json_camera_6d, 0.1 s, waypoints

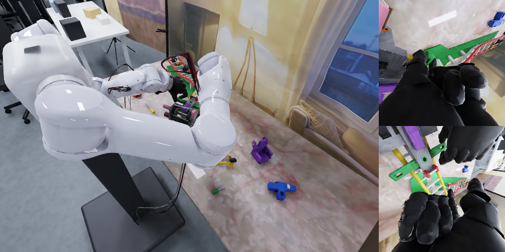R 39 -221 864, -74 -26 62, -57 -25 -79, 39, tips -21 -126 181, -18 -177 185, -18 -134 104, -4 -136 98, 14 -135 95. L -54 -137 934, 15 79 59, 56 -56 60, 14, tips 16 141 191, 14 167 179, 1 131 108, 14 131 99, 30 132 94. Camera 773, 0 -66 -75
{"right": {"position": [0.039, -0.221, 0.864], "rotation": [-0.357, 0.933, -0.039, -0.566, -0.249, -0.786], "gripper": 0.039, "thumb": [-0.021, -0.126, 0.181], "index": [-0.018, -0.177, 0.185], "middle": [-0.018, -0.134, 0.104], "ring": [-0.004, -0.136, 0.098], "little": [0.014, -0.135, 0.095]}, "left": {"position": [-0.054, -0.137, 0.934], "rotation": [-0.813, -0.243, 0.530, 0.563, -0.563, 0.605], "gripper": 0.014, "thumb": [0.016, 0.141, 0.191], "index": [0.014, 0.167, 0.179], "middle": [0.001, 0.131, 0.108], "ring": [0.014, 0.131, 0.099], "little": [0.030, 0.132, 0.094]}}

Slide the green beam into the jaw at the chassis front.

{"right": {"position": [0.039, -0.222, 0.863], "rotation": [-0.355, 0.934, -0.038, -0.565, -0.247, -0.787], "gripper": 0.041, "thumb": [-0.020, -0.127, 0.181], "index": [-0.017, -0.176, 0.185], "middle": [-0.018, -0.134, 0.104], "ring": [-0.004, -0.136, 0.098], "little": [0.014, -0.135, 0.095]}, "left": {"position": [-0.055, -0.136, 0.936], "rotation": [-0.817, -0.236, 0.526, 0.560, -0.540, 0.628], "gripper": 0.000, "thumb": [0.016, 0.142, 0.191], "index": [0.013, 0.167, 0.180], "middle": [0.001, 0.131, 0.108], "ring": [0.014, 0.131, 0.099], "little": [0.030, 0.132, 0.094]}}
